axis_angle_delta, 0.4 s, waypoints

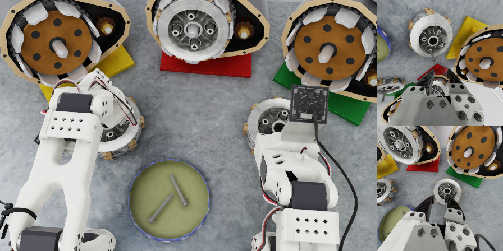R 182 -132 119, 74 -3 -68, -6 -100 -1, 24. L 240 105 110, 57 -4 -82, 58 73 36, 27. Camera -23 -2 567, 42 -1 -91, 2 -100 1

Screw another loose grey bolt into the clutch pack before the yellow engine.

right position: 0.0 0.0 0.0; rotation: 0.60 -0.56 -0.57 0.1; gripper: 2.4
left position: 0.5 0.0 -0.2; rotation: -0.45 0.27 0.85 47.4; gripper: 2.8
